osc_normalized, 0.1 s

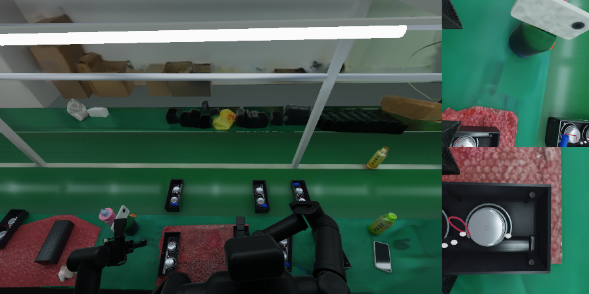R 290 -25 25, 18 -1 -98, -3 -100 1, 108. L 287 528 175, 42 5 -91, 11 -99 0, 108. Camera -75 70 1246, 69 0 -73, -3 -100 -3

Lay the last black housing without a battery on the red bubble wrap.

[-0.005, 0.000, 0.036, 0.000, 0.000, 0.000, -1.00, 0.000, 0.000, 0.000, 0.000, 0.000, 0.000, -1.00]
